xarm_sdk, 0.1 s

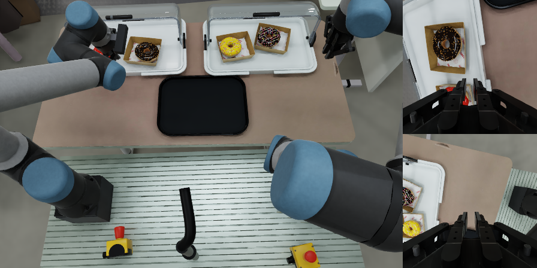R 332 -397 315, 2 1 -100, -98 -21 -2, 14. L 493 286 145, 33 -3 -94, -93 16 -34, 14. Camera -225 -24 975, 42 1 -91, -2 -100 -2
right.set_servo_cartesian([331.5, -397.4, 315.3, -178.8, 0.4, -78.0])
right.set_gripper_position(141)
left.set_servo_cartesian([492.6, 286.5, 145.4, -160.4, 1.2, -99.2])
left.set_gripper_position(136)

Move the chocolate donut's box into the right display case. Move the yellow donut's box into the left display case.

right.set_servo_cartesian([331.6, -397.4, 315.5, -178.8, 0.3, -78.0])
left.set_servo_cartesian([505.9, 267.6, 114.3, -156.1, 0.8, -98.7])
